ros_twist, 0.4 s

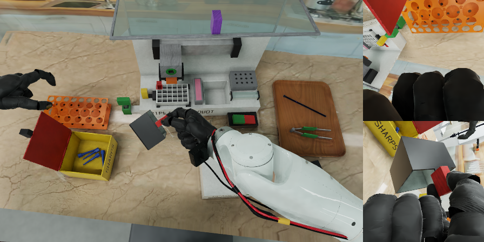R 410 71 219, 14 99 9, -49 -1 87, 21, tips -25 -117 187, -9 -151 197, -24 -119 108, -11 -113 98, 0 -120 88. L 448 386 221, 1 -69 -72, 97 20 -17, 58, tips -62 117 201, -49 183 198, -32 128 106, -16 126 95, -5 130 83. Camera 164 13 777, 41 3 -91, 9 -100 1

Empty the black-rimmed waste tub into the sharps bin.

right_twist: {linear: {x: 0.046, y: -0.099, z: 0.028}, angular: {x: -0.40, y: -0.60, z: 0.01}}
right_gripper: {position: 0.000}
right_thumb: {thumb_x: 0.000, thumb_y: 0.000, thumb_z: 0.000}
right_index: {index_x: 0.000, index_y: 0.000, index_z: 0.000}
right_middle: {middle_x: 0.000, middle_y: 0.000, middle_z: 0.000}
right_ring: {ring_x: 0.000, ring_y: 0.000, ring_z: 0.000}
right_little: {little_x: 0.000, little_y: 0.000, little_z: 0.000}
left_twist: {linear: {x: -0.064, y: 0.095, z: 0.003}, angular: {x: -0.08, y: 0.03, z: -0.02}}
left_gripper: {position: 0.064}
left_thumb: {thumb_x: -0.005, thumb_y: -0.004, thumb_z: -0.001}
left_index: {index_x: -0.005, index_y: 0.005, index_z: 0.000}
left_middle: {middle_x: 0.000, middle_y: 0.000, middle_z: 0.000}
left_ring: {ring_x: 0.000, ring_y: 0.000, ring_z: 0.000}
left_little: {little_x: 0.000, little_y: 0.000, little_z: 0.000}
